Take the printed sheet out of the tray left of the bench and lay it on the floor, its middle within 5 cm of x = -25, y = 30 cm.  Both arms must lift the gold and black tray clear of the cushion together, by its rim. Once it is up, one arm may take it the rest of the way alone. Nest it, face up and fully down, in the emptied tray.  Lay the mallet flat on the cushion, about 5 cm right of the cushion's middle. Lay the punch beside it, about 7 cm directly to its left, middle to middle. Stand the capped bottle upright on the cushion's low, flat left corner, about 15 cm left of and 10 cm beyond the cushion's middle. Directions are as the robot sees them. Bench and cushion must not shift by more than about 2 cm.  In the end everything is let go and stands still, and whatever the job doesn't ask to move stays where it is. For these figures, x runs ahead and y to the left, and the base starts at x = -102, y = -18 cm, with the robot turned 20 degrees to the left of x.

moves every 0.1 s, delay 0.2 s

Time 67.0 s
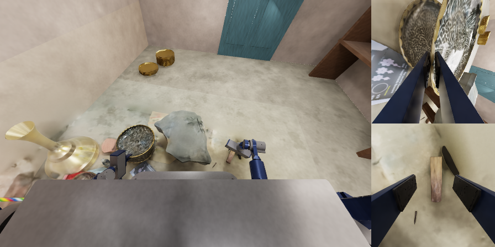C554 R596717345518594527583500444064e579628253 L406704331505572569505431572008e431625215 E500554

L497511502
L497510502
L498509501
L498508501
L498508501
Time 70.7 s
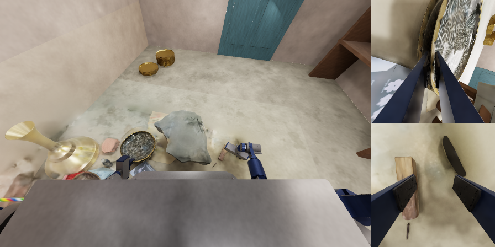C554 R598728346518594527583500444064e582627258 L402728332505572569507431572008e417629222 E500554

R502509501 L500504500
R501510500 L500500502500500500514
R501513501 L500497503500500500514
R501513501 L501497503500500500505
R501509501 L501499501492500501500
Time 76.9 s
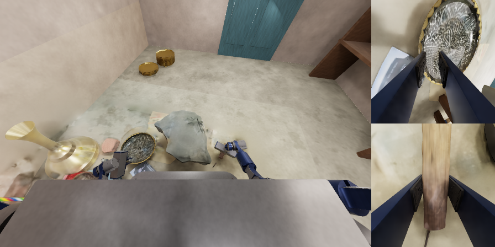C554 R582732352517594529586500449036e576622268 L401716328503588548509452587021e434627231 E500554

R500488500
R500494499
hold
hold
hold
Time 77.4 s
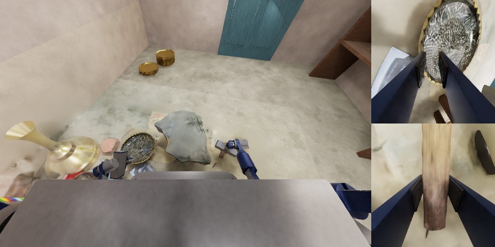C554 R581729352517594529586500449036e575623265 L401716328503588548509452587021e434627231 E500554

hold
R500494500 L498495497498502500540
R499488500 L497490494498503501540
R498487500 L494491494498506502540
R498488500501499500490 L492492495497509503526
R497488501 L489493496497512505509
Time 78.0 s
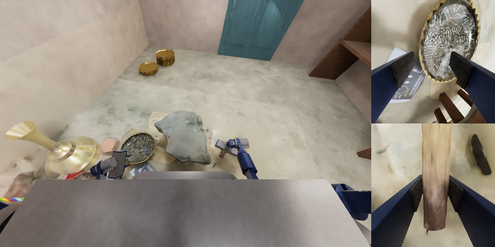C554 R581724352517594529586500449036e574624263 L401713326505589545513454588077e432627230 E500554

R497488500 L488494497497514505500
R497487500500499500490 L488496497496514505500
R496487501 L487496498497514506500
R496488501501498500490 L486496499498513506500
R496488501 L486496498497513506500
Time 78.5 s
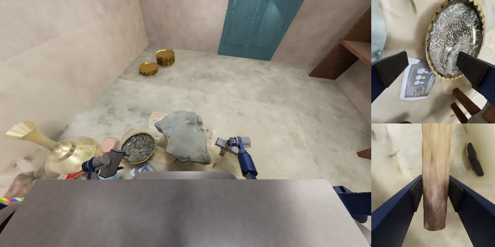C554 R579717352517594530587501451036e573625260 L394710324507592538539462584086e421630230 E500554

R496488500 L487496498498513506500
R495487501500498500490 L487495499499513505500
R495488501 L487495498499512505500
R495488501501499500490 L487496498499512506500
R495488501501499500490 L487496497499512506500
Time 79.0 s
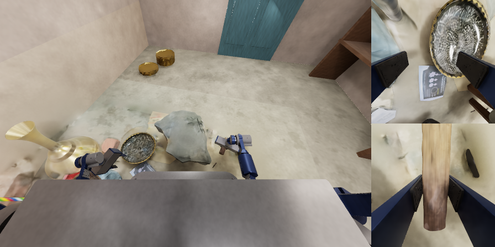C554 R577711353516594532589501453036e572625258 L387708323506594534562470573086e409630230 E500554

R495488501501498500490 L487495497500512505500
R495488501 L487496498500512505500
R494489501501499499490 L487496498500511505500
R494488502501498499490 L487496498501512506500
R494487501 L487497498501512506500
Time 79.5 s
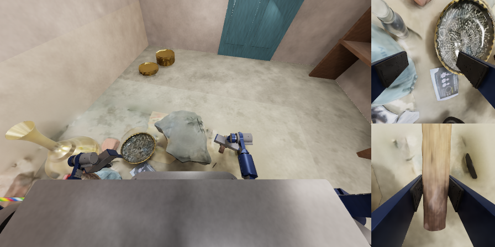C554 R574703353515593534590501456036e570625256 L380705322503595532581479554086e398629228 E500554

R495488501501499500490 L487497498501512505500
R494488502 L486497498501513505500
R494489501501498500490 L486498498501513505500
R494488501 L486499498502512506500
R494488501501499500490 L486499497502512505500
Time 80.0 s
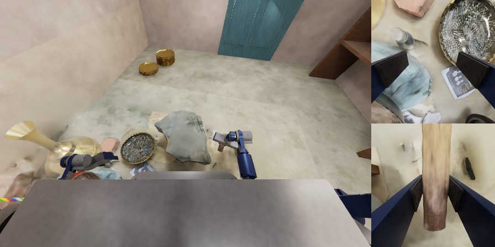C554 R571697354515592536591502459036e568624255 L373704321502594534593486535086e389627225 E500554

R494488501501498500490 L487500497502513505500
R494488501 L486500498503512505500
R494489501 L486501497503512504500
R493488502501499500490 L486502497503512504500
R494488502501498500490 L487502497503511504500
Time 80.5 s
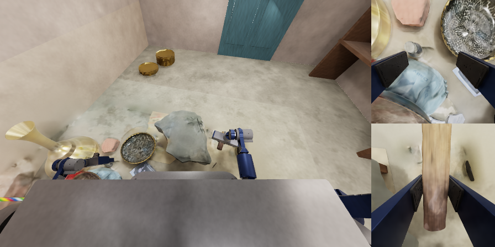C554 R568692354514592536592502461036e567624255 L367703320502592538599493511086e379623221 E500554

R494489501 L487502497502508503500
R493489501500499500490 L486503496501506502500
R492489502501498500490 L486503496501506502500
R492488502 L487503496502506502500
R493488501501499500490 L487502497502505501500
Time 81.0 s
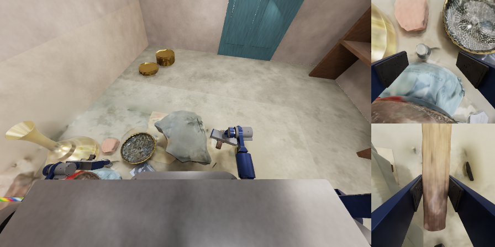C554 R564686354512592538593503464036e565623255 L359704319503591541600499495086e371618218 E500554

R494489501 L488502497501505501500
R492490502500498500490 L493501498501503501500
R490490502 L498501499
R491490502501498500490
R490490502
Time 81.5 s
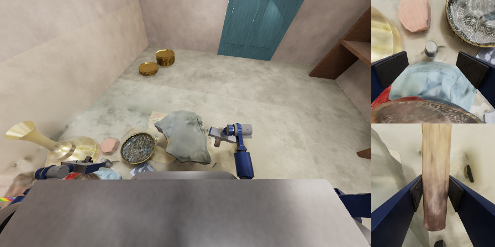C554 R559679355511591539594503466036e562622255 L355705317504590543599501488086e366615216 E500554

R491491502501499500490
R490490502501498500490
R490490502
R491491502501499500490
R490493502501498500490
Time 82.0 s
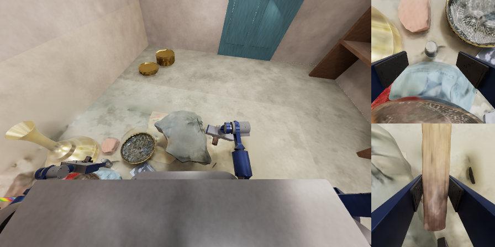C554 R554675356510591540595503469036e560621256 L355705318504590543599501488086e366615216 E500554

R488494502
R487495502501499500490
R487495502502498500490
R487495502
R487495502501498500490
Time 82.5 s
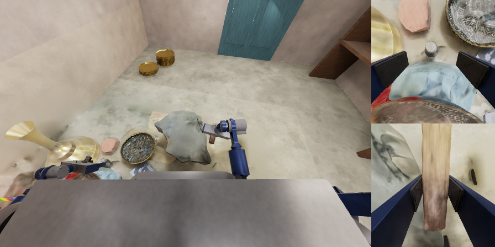C554 R548671357509590543596504472036e558619257 L355705318504590543599501488086e366615216 E500554

R487495502
R490495502501498500490
R488496502
R487498502501498500490e492496499
R486497502
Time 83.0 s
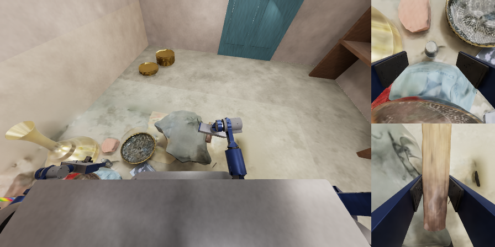C554 R541669358507589545597504476036e555618257 L355705318504590543599501488086e366615216 E500554

R486498501501498500490
R486498502
R486498502501498500490
R487498502501498500490
R488498502501498500490
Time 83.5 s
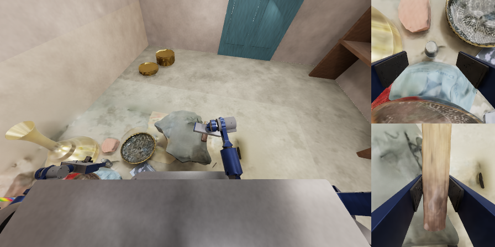C554 R534668358506589546598504479036e553616257 L355705318504590543599501488086e366615216 E500554

R487497502501498500490
R487498502502498500490
R487498502
R487498501501498500490
R486497502
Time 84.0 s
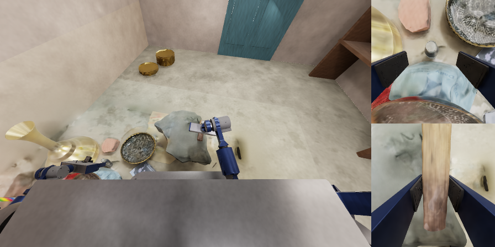C554 R527666359504587548598505483036e551615258 L355705318504590543599501488086e366615216 E500554

R486498502501498501490
R485497502501497501490
R488498502
R488499502501498500490
R486500502502498500490
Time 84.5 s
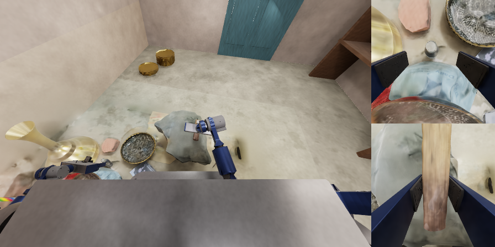C554 R520666360502587549599506487036e549613258 L355705318504590543599501488086e366615216 E500554

R486500502502498500490
R488500502
R493500502
R494501502501499500490
R492503502
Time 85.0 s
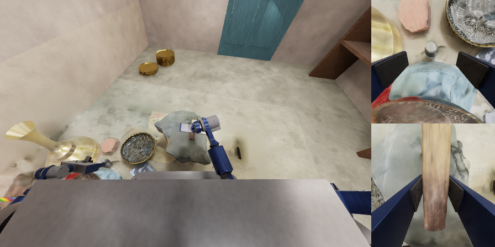C554 R514666361500586551599506490036e548612259 L355705318504590543599501488086e366615216 E500554

R492503502501498500490
R495504503
R497506503
R497506502
R498506501
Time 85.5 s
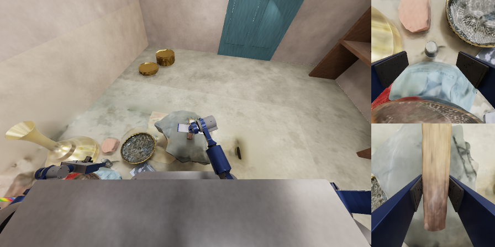C554 R510667362499585553600506492036e547611260 L355705318504590543599501488086e366615216 E500554

R499505502
R498505502
R498504502
R499503501
R499503501
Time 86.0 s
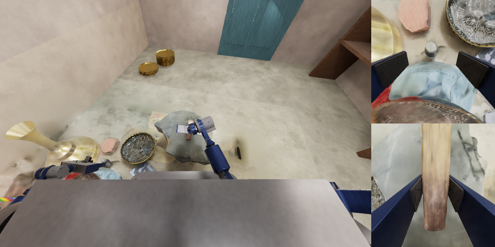C554 R509670363499585552600506492036e547611261 L355705318504590543599501488086e366615216 E500554

R499503501
R500502501
R500502501
R500503501
R500504501
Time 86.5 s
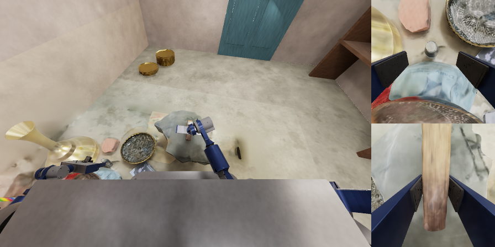C554 R509671363499585552600506492036e547611261 L355705318504590543599501488086e366615216 E500554

R500504501
R500503501
R500503501
R500504501
R500503501
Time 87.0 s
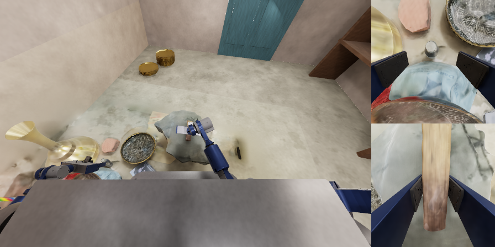C554 R509674363499585552600506492036e548611262 L355705318504590543599501488086e366615216 E500554

hold
hold
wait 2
R500501500500499500522 L499506503
R500500500500499500522 L499511505
R500500500500500500515 L499512506
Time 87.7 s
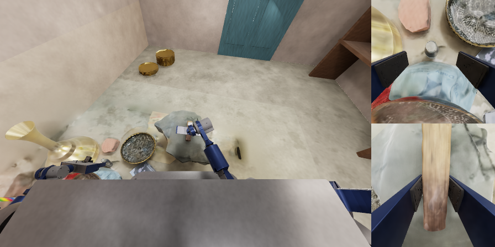C554 R509674364499585553600506493050e548611262 L354707318504590543599501488086e366616218 E500554

L500511505
R500496500 L500511506
R500491499 L500512506
R500488499 L501512506
R500489498 L501512506
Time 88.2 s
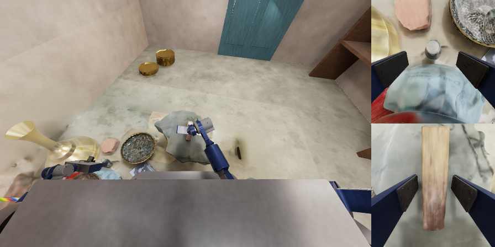C554 R509671364499585553600506492058e548611262 L354713321504590543599501488086e367617222 E500554

R500489498 L500512507
R500489499 L500512507
R500489499 L501512506
R500492499 L501509505
R500496499 L501509505
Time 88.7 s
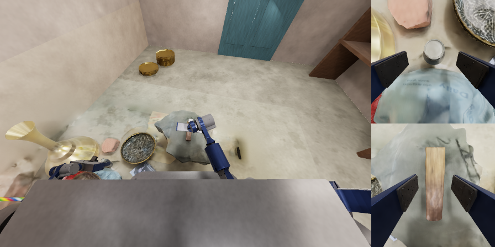C554 R509665364499585553600506492058e547610262 L354719323504590543599501488086e368619227 E500554

R500500500 L500511506
R500500500 L501512507
L501512507
L501512507
L500510505
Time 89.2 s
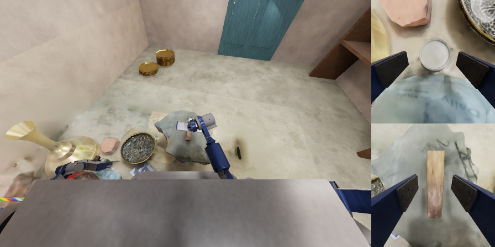C554 R509664364499585553600506492058e546610262 L354725326504590543599501488086e370620232 E500554

L501505503
hold
L500500500500500499460
L500500500500500499460
L500500500500500500460
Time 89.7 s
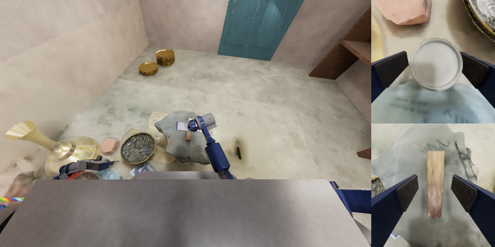C554 R509664364499585553600506493058e546610262 L355728327505590543599500488063e370620235 E500554

L500500501500500500460
L500500500499500500460
L500500500500500500460
L500500500500500500460
L500496500
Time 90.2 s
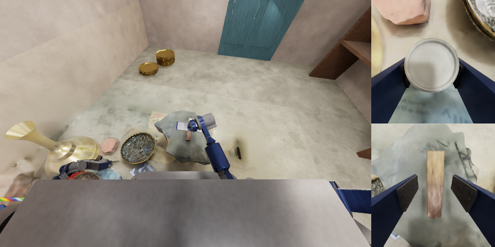C554 R509664364499585553600506493058e546610262 L355728328505590543599500488045e370620235 E500554

L500492500
L500491500
L500492500
L499493499
L499494499
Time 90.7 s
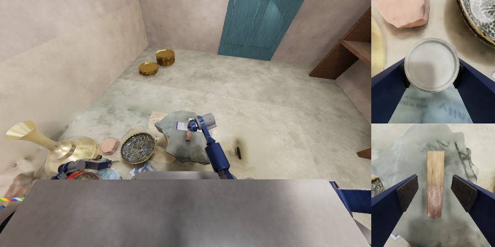C554 R509664364499585553600506493058e546610262 L355724328506590543599500488045e370620234 E500554

L499494500
L500495500
L500495500
L499496500
L499496500
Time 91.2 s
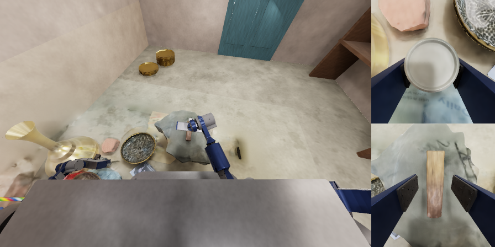C554 R509664364499585553600506493058e546610262 L355721328506590543599500488045e369620232 E500554

L500496499
L500497499
L499497500
L499497500
L500497500
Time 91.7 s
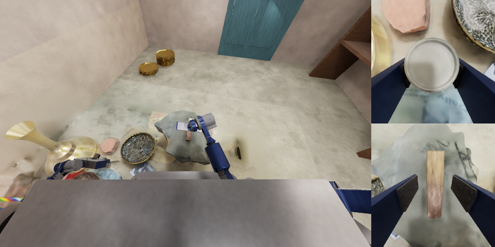C554 R509664364499585553600506493058e546610262 L355719327506590542599500488045e368619231 E500554

L500496500
L499496500
L499497500
L500497500
L500498500
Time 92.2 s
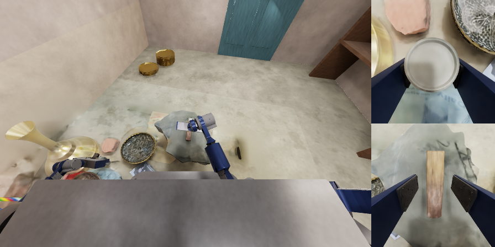C554 R509664364499585553600506493058e546610262 L355717328506590542599500488045e368619231 E500554

hold
hold
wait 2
R501496499500497500500 L501494501
R503490497499494500500 L503488502
R504488496498494500500 L503487502
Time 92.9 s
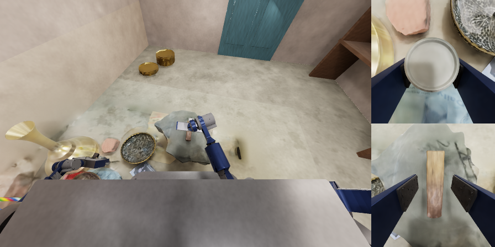C554 R509662363497585553600506496058e547610261 L356715328505590543599500488044e368619230 E500554

R504489496499494501500 L503488502
R506492495498491500500 L504489503500501500490
R509495493497487499500 L506490504
R511497492497486500500 L507490505
R511499492498487500500 L508491505
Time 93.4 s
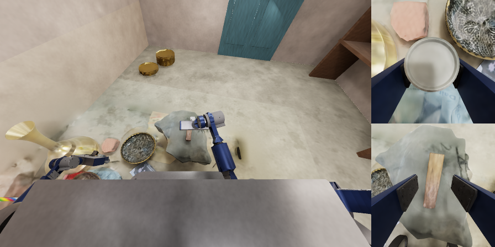C554 R512658360489587548599506512058e551613262 L358709329506590542599500487044e367618229 E500554

R511500493498487499500 L508492505
R511502492497487499500 L509492506500501500490
R511503492497487499500 L509492506
R511503493498488499500 L509492506
R511504493498488499500 L509493506500501499490
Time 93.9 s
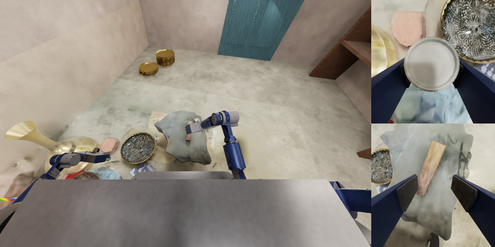C554 R518659355478589539592506539058e560617264 L362704332506590542599500486044e368619230 E500554

R511504494498489498500 L509493507
R512504494499490498500 L510493507
R512505494499490499500 L511493507
R511506494498490499500 L510494507500501500490
R511506494498490499500 L510494507
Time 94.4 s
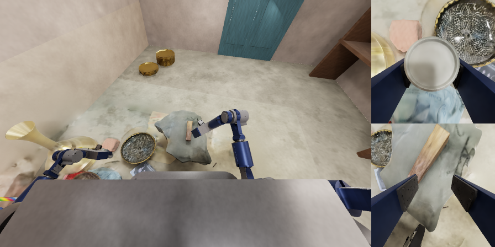C554 R524661352473591531582505557058e567620267 L367700336507590542599499485044e369620233 E500554

R511506494499490499500 L510494507
R511506494499491498500 L510494507500501500490
R511507494499492498500 L510494507
R511507495499492499500 L510494507
R511507495499491499500 L510494507500501499490
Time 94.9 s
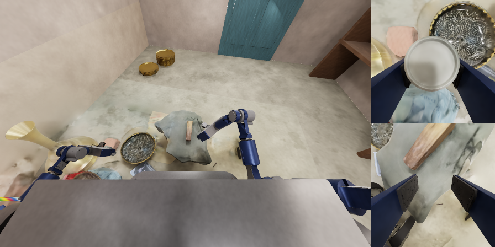C554 R529664349470592525571504570058e574621268 L372697339508591542599499484044e370621235 E500554

R510507495499491498500 L510494507
R511507494499492498500 L510494507
R511507494499492499500 L511494507
R511508495499492499500 L511495508501501500490
R510508495499492498500 L510495508
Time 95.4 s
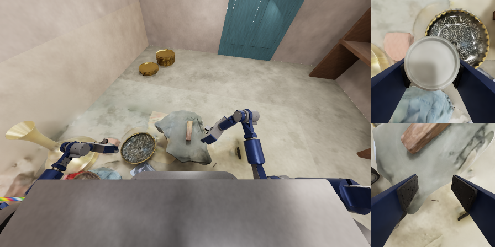C554 R536668345469594517558504582058e581622270 L378694343509590542598498483044e372622239 E500554

R510508495499492498500 L510494507
R511508495499491499500 L511494507
R511508495499491499500 L511494507500501500490
R510508495499492498500 L510494507
R509508495500492498500 L510495508
